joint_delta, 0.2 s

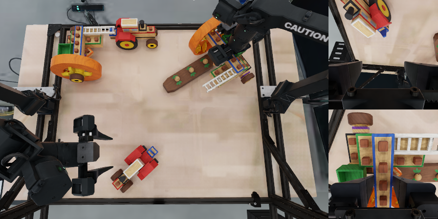R joints -37 86 71 -74 0 21, 159 -257 154, 1 1 -100, -52 85 0, 32. L joints -40 87 87 -59 -24 -38, -183 132 263, 2 -62 -78, 100 8 -5, 70. Camera -172 -22 805, 20 0 -98, -1 -100 0

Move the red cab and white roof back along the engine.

R500500500500500500468 L479592576446488369502
